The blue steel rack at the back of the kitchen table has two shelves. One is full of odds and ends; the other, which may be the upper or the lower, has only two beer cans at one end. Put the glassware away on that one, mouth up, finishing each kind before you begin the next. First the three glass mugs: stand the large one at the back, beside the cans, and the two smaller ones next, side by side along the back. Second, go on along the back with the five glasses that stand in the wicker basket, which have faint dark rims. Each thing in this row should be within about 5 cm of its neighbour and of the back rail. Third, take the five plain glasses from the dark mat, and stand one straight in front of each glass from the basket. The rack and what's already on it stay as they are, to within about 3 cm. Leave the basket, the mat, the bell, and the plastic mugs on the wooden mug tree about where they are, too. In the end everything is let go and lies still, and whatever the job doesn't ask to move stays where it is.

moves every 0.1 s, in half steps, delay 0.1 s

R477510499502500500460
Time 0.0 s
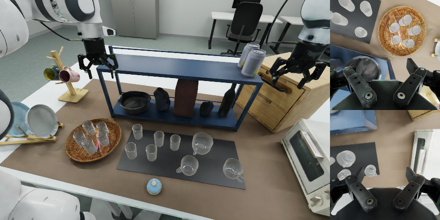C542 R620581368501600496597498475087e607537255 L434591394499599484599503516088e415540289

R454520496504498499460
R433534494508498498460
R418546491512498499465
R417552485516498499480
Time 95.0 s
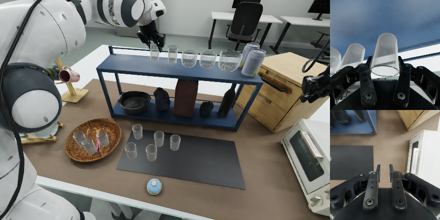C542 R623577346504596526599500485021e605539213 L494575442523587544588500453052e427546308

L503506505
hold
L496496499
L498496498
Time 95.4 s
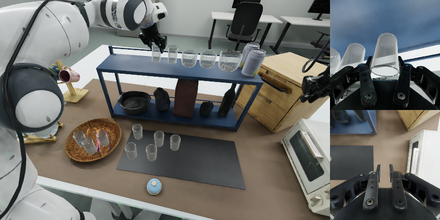C542 R623577346504596526599500485021e605539213 L495576443523587544588500453052e427546309

L499496496
L499496496
L499496496
L499496496
L499496496
L499498496
hold
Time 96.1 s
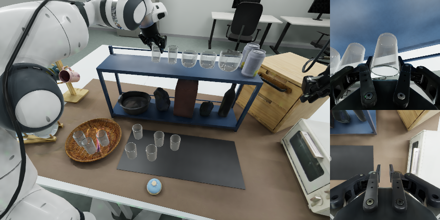C542 R623577346504596526599500485021e605539213 L495575443523586545588500453052e427546308

hold
hold
hold
L500502498498500500514
L500502498498500500510
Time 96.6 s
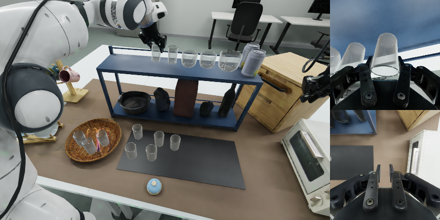C542 R623577346504596526599500485021e605539213 L495575443523586545588500453052e427546308

L500502498498500500510
L500502498498500500507
hold
hold
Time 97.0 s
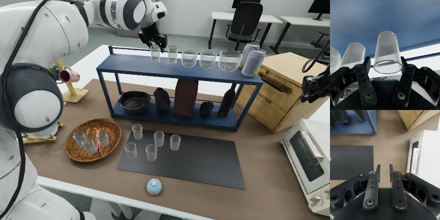C542 R623577346504596526599500485021e605539213 L495575442523586545588500453062e427546308

hold
hold
hold
hold
hold
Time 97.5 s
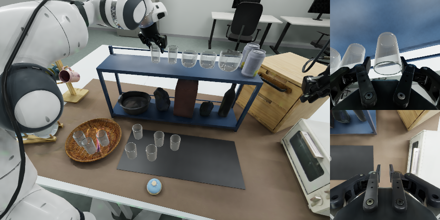C542 R623577346504596526599500485021e605539213 L495575442523587544588500453062e427546308

hold
L494490489
L487484476
L477476458500502500500
L467472444498504500500
L456484428496512501500
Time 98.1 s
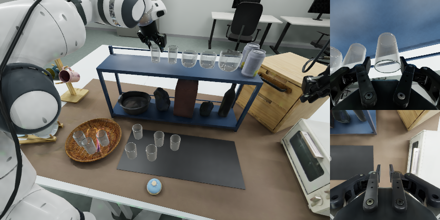C542 R623577346504596526599500485021e605539213 L493572439523587544589501454062e426545305

L445498416493520504500
L434514412493530504500
L430524413493534506500
L428532413493538506500
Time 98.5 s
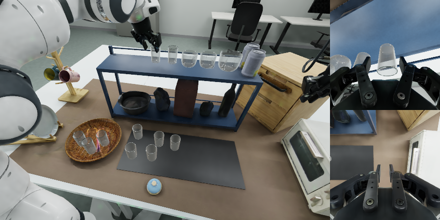C542 R623577346504596526599500485021e605539213 L486571429525589538584500445062e422542297

L430534413495540505500
L432538412495540505500
L433540414497540505500
L433544416497540505500
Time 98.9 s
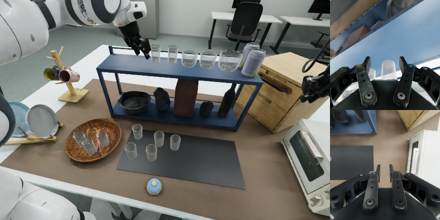C542 R623577346504596526599500485021e605539213 L477575418528591530573500431062e418539287

L434546420498540502500
L435552424500538502500
L437556426502538500500
L440562429502536500500
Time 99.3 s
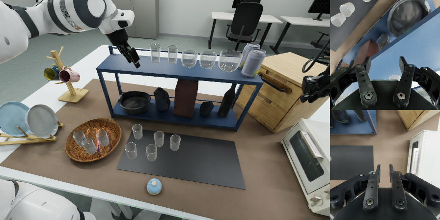C542 R623577346504596526599500485021e605539213 L468581408531592522559500420062e414539279

L440566431503534497500
L443570436503532497500
L445572442505530495500
L448574448507526492500
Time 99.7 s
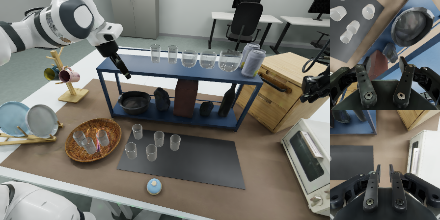C542 R623577346504596526599500485021e605539213 L459591399534593516547498412062e410539271

L452576455510524490500
L452578459512522489500
L453580463512522491500
L453580463512520491500
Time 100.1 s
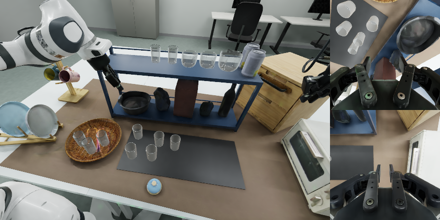C542 R623577346504596526599500485021e605539213 L452602392539591512537496407062e407540266

L456578464512520491500
L456578464512520491500
L456576464512520491500
L458576464512518491500
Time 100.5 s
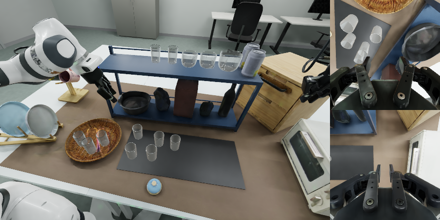C542 R623577346504596526599500485021e605539213 L445614386543590508527496404062e404541262

L458576464513518493500
L458576464513516493500
L458576464513516493500
L458574464511514494500
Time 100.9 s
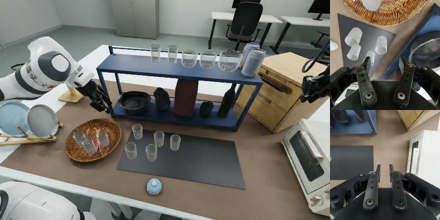C542 R623577346504596526599500485021e605539213 L439625380546588505519495402062e402541260

L456574464511514496500
L456570466511512496500
L456564468512510497500
L464552477512508497500
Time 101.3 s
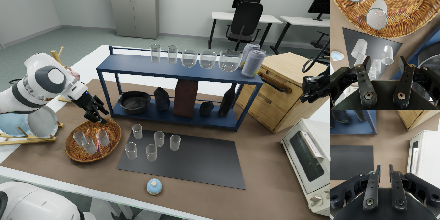C542 R623577346504596526599500485021e605539213 L433636374549587501512495401062e400542258

L467542480512504499500
L470534486512504499500
L473530487513502501500
L473526489513502501500
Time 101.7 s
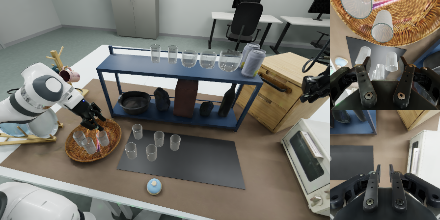C542 R623577346504596526599500485021e605539213 L430642370550586501510495401062e400542258

L476520495511502502500
L477516497511502502500
L477516499511500504500
L477516497511500504500
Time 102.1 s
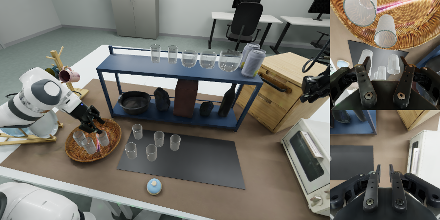C542 R623577346504596526599500485021e605539213 L429644369551586501509495401062e399542257

L476518495511500504500
L474516495511502504500
L477512499511502504500
L480508502511500504500
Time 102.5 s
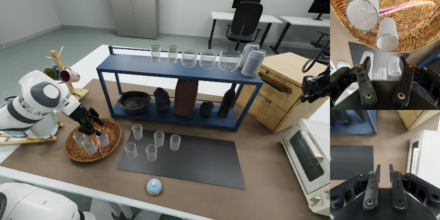C542 R623577346504596526599500485021e605539213 L427646367552586501509495401062e399543256

L482506504511500506500
L483504506509500506500
L483504506509500506500
L483504506509500506500
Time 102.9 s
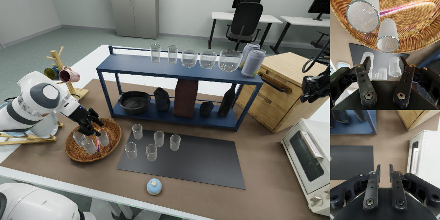C542 R623577346504596526599500485021e605539213 L427646368551586502509496401062e399543256

L486504503509502504500
L492502500507502503500
hold
hold
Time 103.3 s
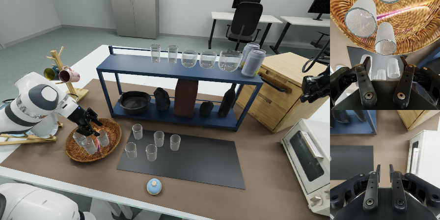C542 R623577346504596526599500485021e605539213 L425647368550586505509500400062e399543255

hold
hold
hold
hold
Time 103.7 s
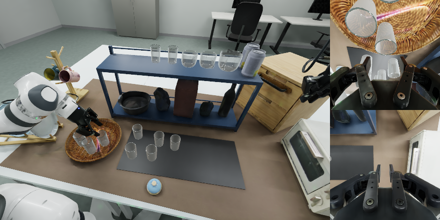C542 R623577346504596526599500485021e605539213 L425647368550587505509501400062e399543254

hold
L498514502498500500508
L498528502498500500508
L498538502498500500507
L500544502
L501540504
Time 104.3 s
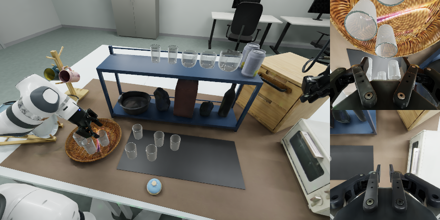C542 R623577346504596526599500485021e605539213 L425651367548587505508501400069e400543256

L503534505
L506528507
L508524509499498494500
L510516510499498494500
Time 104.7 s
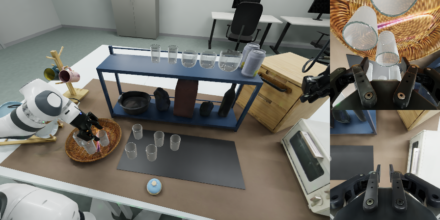C542 R623577346504596526599500485021e605539213 L424655367547588504508501400069e400542258

L510516510499498494500
L512518510501498494500
L512514510501498494500
L514512507501498494500
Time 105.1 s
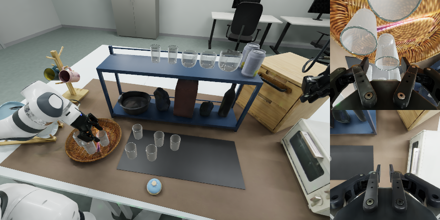C542 R623577346504596526599500485021e605539213 L424657367548588505509501400069e400542259

L514506507499500494500
L514502509499500494500
L514502509499500494500
L512502510499498494500
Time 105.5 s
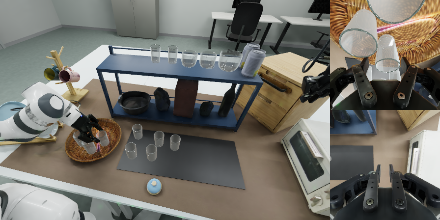C542 R623577346504596526599500485021e605539213 L424657367548588505508501400069e400542260

L510502510
L506500509
L502498508
L499496506
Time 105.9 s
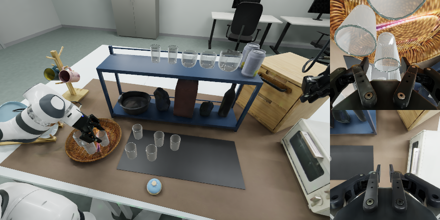C542 R623577346504596526599500485021e605539213 L426658368550587505509500400069e400541261

L499496504
hold
hold
hold
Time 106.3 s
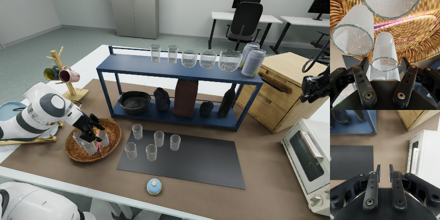C542 R623577346504596526599500485021e605539213 L425658368550587505509500400069e400541262

hold
L500500498500502500460
L500500498500502500460
L500500498500502500460
L500500498500500500460
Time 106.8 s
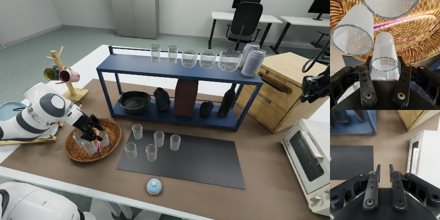C542 R623577346504596526599500485021e605539213 L425658368550587505509500400052e400541262

L500500498500500500460
L500500498500500500460
L500500498500500500460
hold
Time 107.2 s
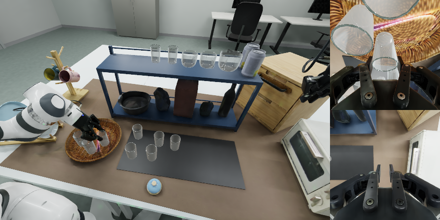C542 R623577346504596526599500485021e605539213 L425657368550587505509500400052e399541261

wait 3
L500484498
L500468498
L500442498
L499418496
L497428495
L494448493
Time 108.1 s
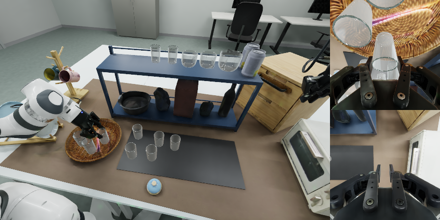C542 R623577346504596526599500485021e605539213 L426651369551586505507501400052e399542259

L492472490
L492486490495496503490
L492490490495496505490
L492490490495496505490
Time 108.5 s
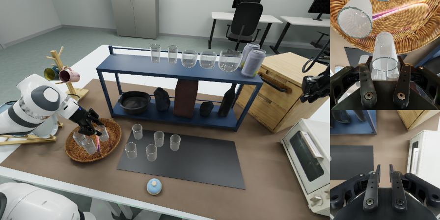C542 R623577346504596526599500485021e605539213 L426648369551586505507501400052e399543256

L492490493
L495490497
L498494498
hold
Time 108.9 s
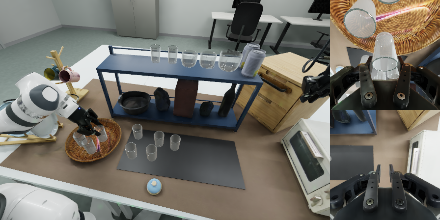C542 R623577346504596526599500485021e605539213 L425647368550587505509500400052e399543255

hold
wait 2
L508484510
L517466521500498500490
L526436537500494500490
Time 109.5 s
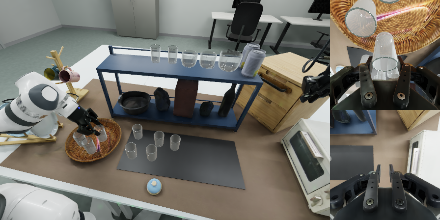C542 R623577346504596526599500485021e605539213 L426645369549587505509500400052e400543254

L537414549500488500490
L545394558500482500490
L552384561500478500490
L556380562500476498490
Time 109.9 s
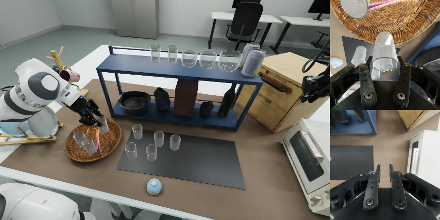C542 R623577346504596526599500485021e605539213 L430632376547588509517500402052e401543254

L560378561499474496490
L560374561499472496490
L562372562499470496490
L562368562499470496490
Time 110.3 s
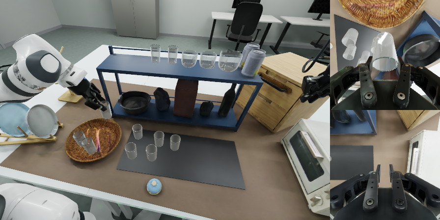C542 R623577346504596526599500485021e605539213 L436613384544588516532501405052e403543254

L560366563498472498490
L558366563496472499490
L555366568496474501490
L552376573494474501490
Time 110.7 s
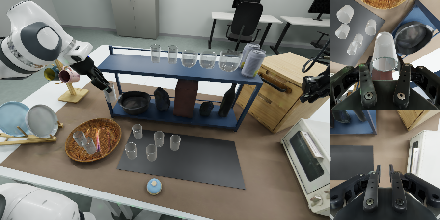C542 R623577346504596526599500485021e605539213 L445592390541588523546502411052e405542256

L551386577494474501490
L548408582494476501490
L547424586496476501490
L546440592496476501490
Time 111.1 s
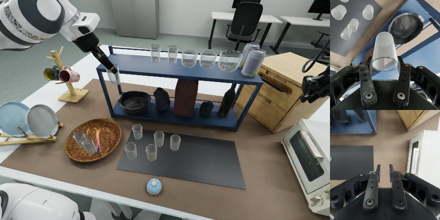C542 R623577346504596526599500485021e605539213 L451575397537588528557501418052e408540262

L547448596496476501490
L548456600498476498490
L549462606498476498490
L548472610500476498490
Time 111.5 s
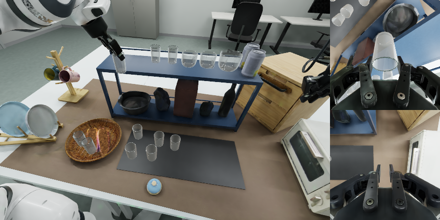C542 R623577346504596526599500485021e605539213 L458566407534589532568501426052e412539272

L549480614500476498490
L550488618501476496490
L553492624503476495490
L554498628505474495490
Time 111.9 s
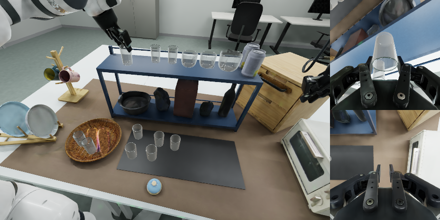C542 R623577346504596526599500485021e605539213 L463563418529589535577500436052e415539283

L556500629507474494490
L555508625507476494490
L553514615507480496490
L545516595505486497490
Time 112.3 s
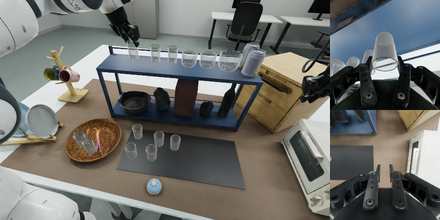C542 R623577346504596526599500485021e605539213 L468563431525588540585500447052e418541294

L542520581505490497490
L539522569505492497490
L537522560507494496490
L533526550505496497490
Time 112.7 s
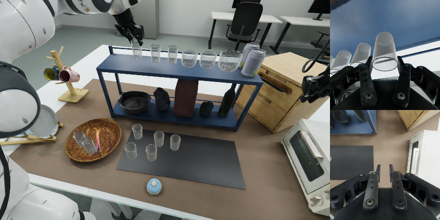C542 R623577346504597526599500485021e605539213 L471565438523588542588500452052e421542301

L532526542505498497490
L529526539505500497490
L526528535505500497490
L525530531506500499490
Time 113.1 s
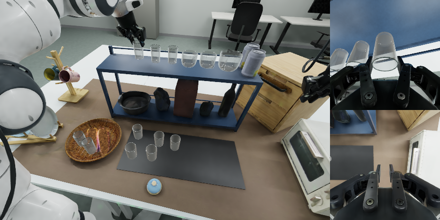C542 R623577346504597526599500485021e605539213 L472568441522588542589500454052e421543302

L524530528
L524530526506502499490
L523528522505502497490
L523524520505502497490
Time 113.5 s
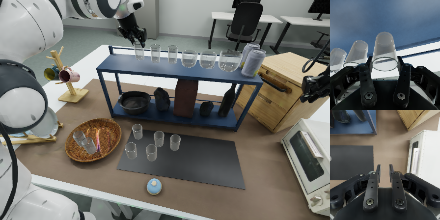C542 R623577346504597526599500485021e605539213 L472569442522588543589500454052e421543303

L520522518505504497490
L520520518
L520520518
L519518514
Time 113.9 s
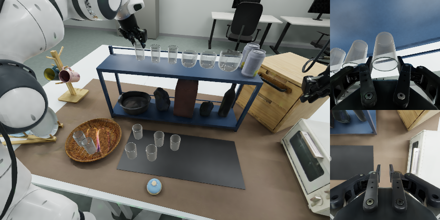C542 R623577346504597526599500485021e605539213 L473570443522587544589500454052e422543303

L515512511
L508506507
hold
hold
